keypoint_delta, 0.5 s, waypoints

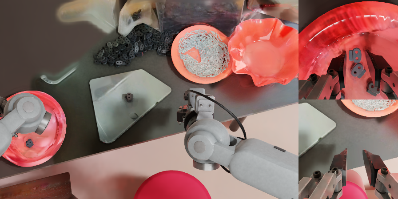R 115 1248 388, 0 87 49, 100 0 1, 26. L -390 1354 368, -31 94 15, 41 -1 91, 26. Camera 1376, 0 95 31, 100 0 0

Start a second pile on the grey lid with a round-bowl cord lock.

R500500500495500500504500500 L501501500497499496501499505
